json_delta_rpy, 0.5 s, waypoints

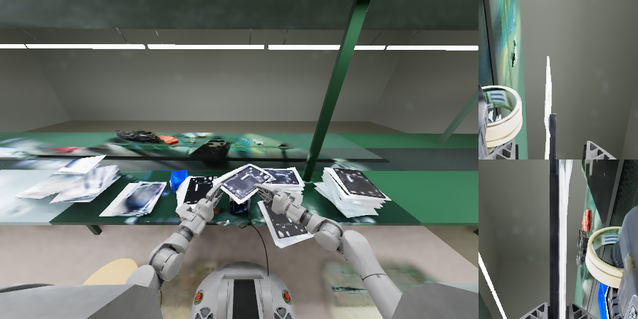R 408 -67 205, 72 69 1, 1 0 -100, 11. L 390 116 207, 92 -39 1, -1 1 100, 44. Base. Camera -119 25 672, 87 0 -50, 0 -100 0

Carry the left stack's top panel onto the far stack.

{"right": {"position": {"x": 51.5, "y": -58.6, "z": -3.6}, "rotation": {"roll": -0.2, "pitch": 0.3, "yaw": -13.8}, "grip": 0.00}, "left": {"position": {"x": -30.4, "y": 11.9, "z": 0.0}, "grip": 0.37}, "base": {"forward": -0.1, "left": 0.1, "turn_left": 0.0}}
